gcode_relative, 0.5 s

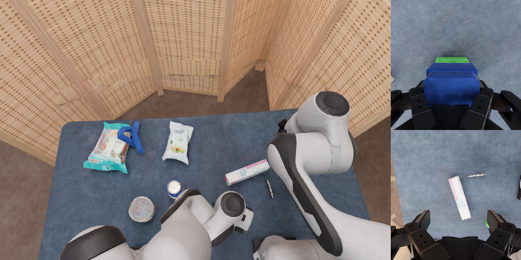R 337 -239 339, 4 1 -100, -100 0 -4, 85. L 158 -43 84, 0 0 -100, -87 48 1, 61. Camera 78 54 1122, 40 -1 -91, -5 -100 -1

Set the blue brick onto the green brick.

T2 G91 G1 X0.8 Y0.2 Z-9.5 A0.0 B0.0 C0.0 S21.0
